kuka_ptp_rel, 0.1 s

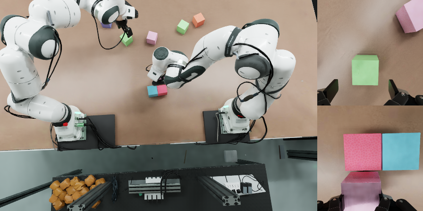R joints 47 18 16 -134 -13 152 -113, 220 -62 58, 1 0 -100, -11 99 -1, 55. L joints -22 30 -15 -105 11 133 5, 525 159 107, -1 0 -100, -75 -66 1, 88. Camera -200 -25 1242, 20 -1 -98, -5 -100 0

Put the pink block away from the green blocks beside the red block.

R: PTP_REL {A1 0.17, A2 0.26, A3 -0.14, A4 -0.03, A5 -0.21, A6 0.28, A7 0.24}
R: GRIP(14.7)
L: PTP_REL {A1 -0.25, A2 1.29, A3 0.33, A4 0.12, A5 0.37, A6 1.18, A7 -0.24}
L: GRIP(89.1)
